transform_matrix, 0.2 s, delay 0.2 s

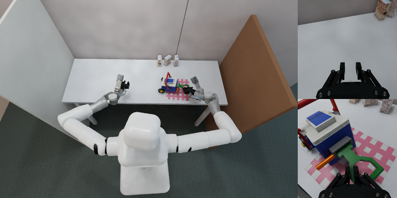R 518 -354 86, 67 50 -55, 55 -83 -9, 8. L 558 132 140, 86 -28 -43, -31 -95 0, 23. Camera -180 -25 1245, 46 -2 -89, -3 -100 1
right matrix: 0.504 0.548 0.667 0.518 0.247 -0.832 0.497 -0.354 0.828 -0.086 -0.555 0.086; gripper: 0.008
left matrix: 0.408 -0.313 0.858 0.558 -0.137 -0.950 -0.281 0.132 0.903 -0.003 -0.431 0.140; gripper: 0.023

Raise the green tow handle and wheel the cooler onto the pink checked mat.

right matrix: 0.506 0.542 0.671 0.501 0.245 -0.836 0.491 -0.414 0.827 -0.084 -0.556 0.087; gripper: 0.000
